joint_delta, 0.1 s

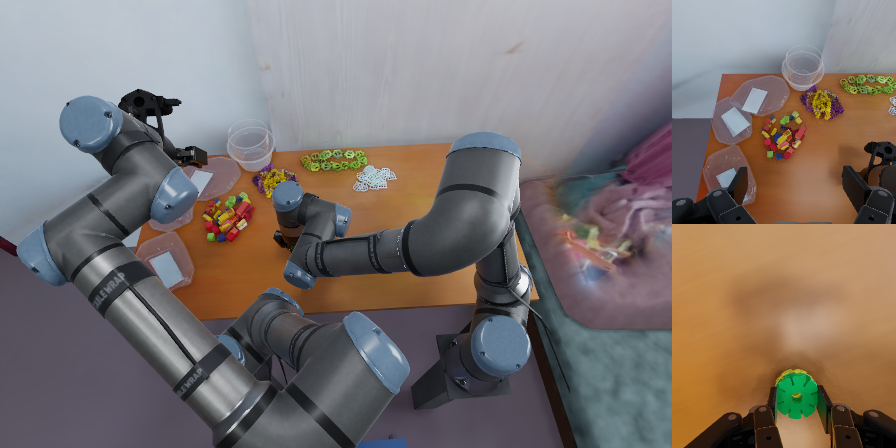R joints -25 -115 -110 -45 90 85, 354 144 26, 0 0 -100, -34 -94 0, 39. L joints -45 -53 -110 -86 70 41, 372 361 442, 49 1 -87, 0 -100 -1, 87. Camera -177 48 1079, 51 -2 -86, -6 -100 -2

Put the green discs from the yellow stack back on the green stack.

R500521509470500500490 L500500500500500500501
